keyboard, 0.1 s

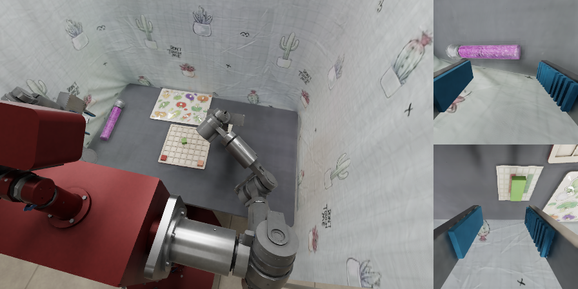R 51 794 598, 13 82 56, -97 0 22, 49. L -555 761 548, 7 94 32, -19 33 -93, 74. Camera 910, 0 86 50, 100 0 0

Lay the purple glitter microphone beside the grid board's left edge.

R> d1 r1 x1
